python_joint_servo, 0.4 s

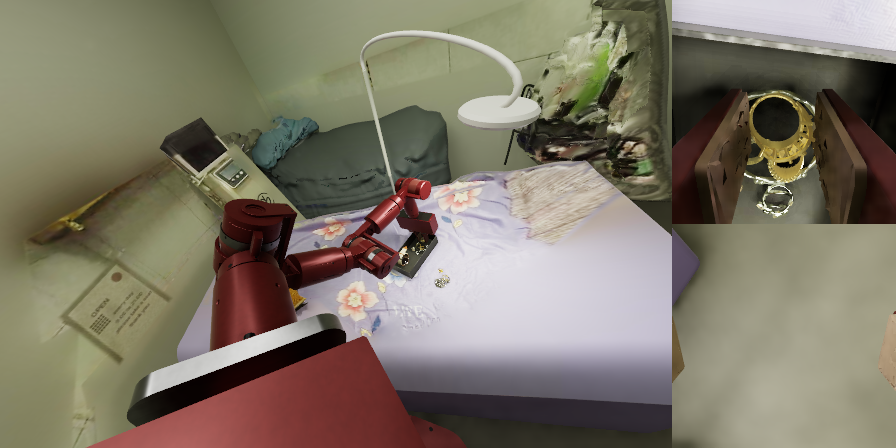R joints 119 -77 -85 -77 19 53 -9, 518 -402 -19, 52 2 -85, 0 -100 -2, 74. L joints 19 74 -97 -40 -11 85 -8, 579 632 46, 11 -6 -99, 43 -90 10, 21. Base. Head 68 56. Camera 232 67 804, 8 78 -63, 85 -37 -36
right.servo_j([2.071, -1.342, -1.486, -1.342, 0.327, 0.924, -0.164])
right.gripper.move(0.074)
left.servo_j([0.339, 1.285, -1.694, -0.698, -0.184, 1.476, -0.145])
left.gripper.move(0.021)
base.move(0.000, 0.000, 0.000)
head.move(1.181, 0.976)

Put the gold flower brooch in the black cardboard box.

left.servo_j([0.337, 1.285, -1.694, -0.688, -0.184, 1.471, -0.142])
left.gripper.move(0.032)
head.move(1.178, 0.976)
